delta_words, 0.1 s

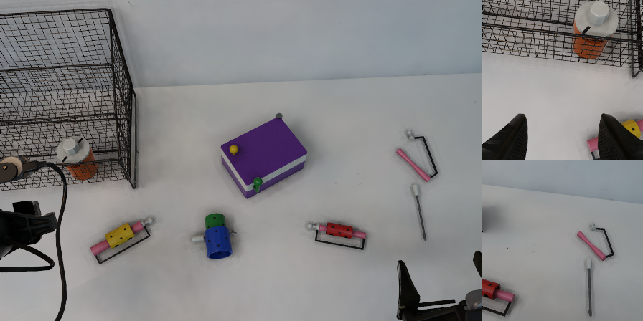R 279 629 187, -4 30 95, 99 -12 8, 100. L -305 577 244, -9 76 64, 98 -4 19, 41. Camera 783, 0 87 49, 100 0 0

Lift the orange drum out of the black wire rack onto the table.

L right 8 down 6 away 66 tipnear 6 ccw 4 tipright 1 close 1
